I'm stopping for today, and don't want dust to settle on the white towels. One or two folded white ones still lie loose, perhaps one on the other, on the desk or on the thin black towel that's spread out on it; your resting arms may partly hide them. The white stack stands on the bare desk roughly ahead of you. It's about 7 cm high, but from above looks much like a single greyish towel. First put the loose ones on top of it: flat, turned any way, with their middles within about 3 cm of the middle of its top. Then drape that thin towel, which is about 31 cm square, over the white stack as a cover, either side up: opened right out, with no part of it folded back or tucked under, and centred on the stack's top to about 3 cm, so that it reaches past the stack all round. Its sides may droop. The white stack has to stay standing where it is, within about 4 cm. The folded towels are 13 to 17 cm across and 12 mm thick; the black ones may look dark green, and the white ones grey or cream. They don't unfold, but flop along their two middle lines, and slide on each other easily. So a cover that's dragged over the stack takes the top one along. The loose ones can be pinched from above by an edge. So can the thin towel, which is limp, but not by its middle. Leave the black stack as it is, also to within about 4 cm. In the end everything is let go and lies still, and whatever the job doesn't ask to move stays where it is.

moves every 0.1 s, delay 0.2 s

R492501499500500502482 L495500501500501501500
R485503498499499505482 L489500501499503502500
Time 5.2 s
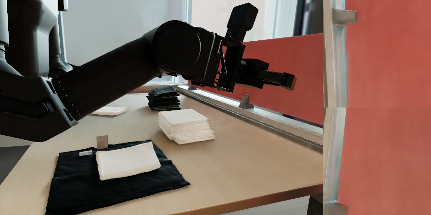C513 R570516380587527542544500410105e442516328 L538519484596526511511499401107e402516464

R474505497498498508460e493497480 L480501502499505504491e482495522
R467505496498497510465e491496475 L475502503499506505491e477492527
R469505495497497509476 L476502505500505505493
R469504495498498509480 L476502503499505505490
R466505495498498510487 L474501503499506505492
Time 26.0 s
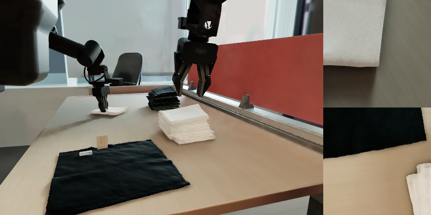C513 R517523381490597522597505522045e496442299 L424568530509600505470507405010e357467503

R497497489500493498500 L501485504
R498498491500494499500 L500488503
R498499493500495499500 L499490502
R499500495 L499494502
R499500496500497500500 L500494502
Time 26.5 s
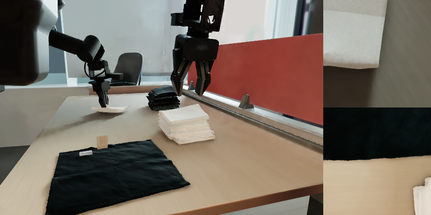C513 R517522376490597521595503531045e493440294 L424563531509600505470507405009e356465503

R499499496500497499500 L500493502
R499499495500497499500 L500492502
R498499496500496499500 L499493502
R499500497 L499496501
hold
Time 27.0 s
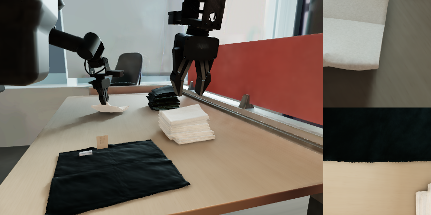C513 R516521374491597520593502536045e491439292 L425559532509600505470507405009e355464503

hold
hold
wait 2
L501493501499501500491
L502486501
L506472503497502499491
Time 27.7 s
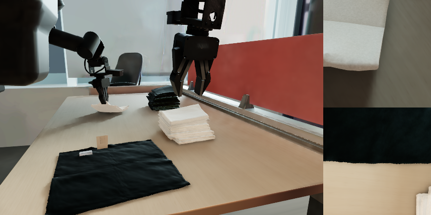C513 R516521374491597520593501537045e491439292 L425557532508600504469506405009e354462504

L508462503495502499491
L513452504495503498491
L517447502495504499491
L525447498495506499491
L530451492495507499491
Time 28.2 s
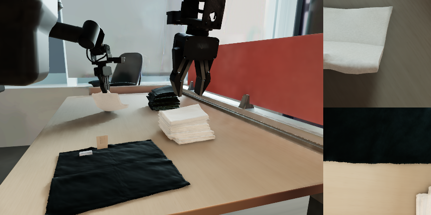C513 R516521374491597520593501537045e491439292 L429539532509599494465497406009e355458506

L536456485495508499491
L540458482496509500491
L544463480497511500491
L547467479498511499491
L542477480499510499491
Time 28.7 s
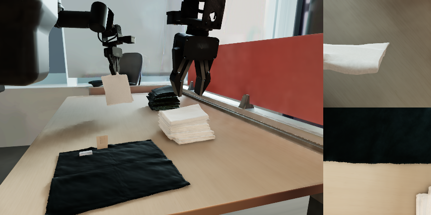C513 R516521374491597520593501537045e491439292 L446517524507598484452489413009e366452513

L537485484501508498491
L533490485501507498491
L521493490500505499491
L522495490501505499491
L529496487502507499491
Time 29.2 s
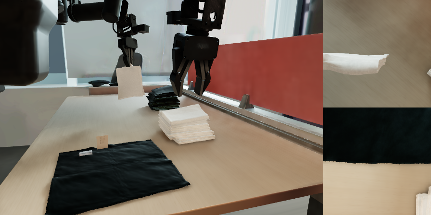C513 R516521374491597520593501537045e491439292 L463510516506598482440490420009e383447520

L534495484502509498491
L524497489501506499491
L524497489501505499491
L529496487502507498491
L534495484502508498491
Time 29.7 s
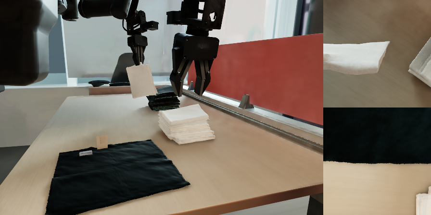C513 R516521374491597520593501537045e491439292 L476508510506598484432492427009e396442522

L523497489501505499491
L524498489501506499491
L529498486502507498491
L534497482502508498491
L523498488501505499491
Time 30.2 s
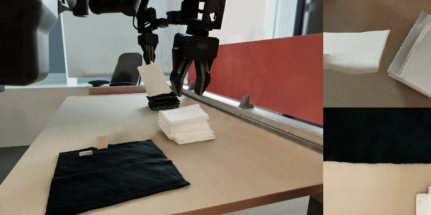C513 R516521374491597520593501537045e491439292 L490506503507599486423497436009e409438522

L523499488501505498491e522490494
L529500486501506497491e526489493
L534499484502508497491
L523499489502505498491
L522501488502505498491
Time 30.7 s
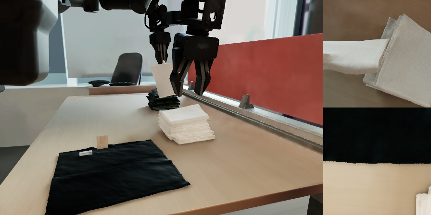C513 R516521374491597520593501537045e491439292 L505506495510599488416502446009e423434518

L529501485502506498491
L534502481502508497491
L524501488501505498491
L522502487501505498491
L528503483501506497491
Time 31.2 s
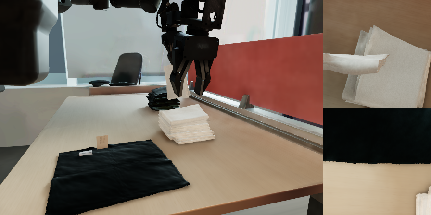C513 R516521374491597520593501537045e491439292 L518506488512599489411506454009e435433513

L532503479501507497491
L520502488501504498491
L517504485501504498491
L522506479501506498491
L522506476501506498491
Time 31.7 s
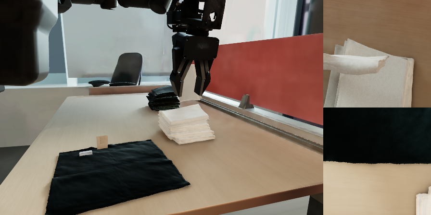C513 R516521374491597520593501537045e491439292 L529508482515598490408510462009e444434508

L514510476501505499491
L508515472501505499491
L495519471501504500491
L483520475501502502491
L485513484
